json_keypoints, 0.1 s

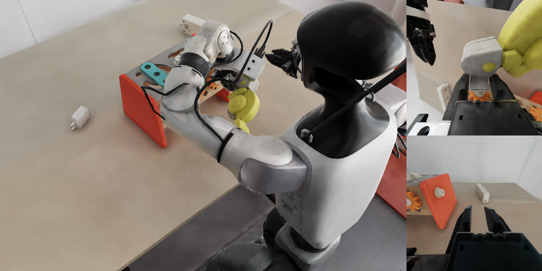R 348 -183 120, 97 21 -15, 21 -98 -1, 23. L 297 -25 141, -3 -39 -92, -34 87 -36, 33. Camera -220 415 780, 52 -35 -78, -55 -83 0
{"right": {"points": [232.4, -208.2, 138.1, 343.7, -161.4, 120.7, 353.0, -203.9, 120.3]}, "left": {"points": [301.3, 22.0, 250.9, 288.4, -2.3, 131.1, 306.2, -48.4, 150.3]}}

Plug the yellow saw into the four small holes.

{"right": {"points": [232.2, -208.4, 138.1, 343.5, -161.9, 120.5, 352.7, -203.7, 120.2]}, "left": {"points": [314.0, 33.7, 267.0, 298.0, -10.5, 154.9, 317.7, -39.3, 169.9]}}
